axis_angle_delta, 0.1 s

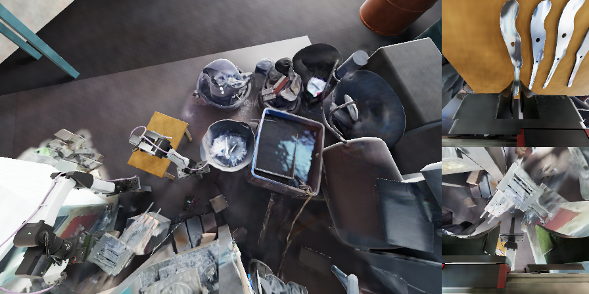R 276 -273 589, 48 -1 -88, -1 -100 0, 87. L -197 -13 214, -14 -16 -98, -75 66 0, 11. Camera 221 358 1477, -26 7 -96, 24 97 1

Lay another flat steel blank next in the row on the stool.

right position: 0.0 0.0 0.0; rotation: 0.74 -0.31 -0.59 0.1; gripper: 8.7
left position: 0.2 0.0 -1.1; rotation: -0.39 -0.91 -0.18 0.6; gripper: 0.0
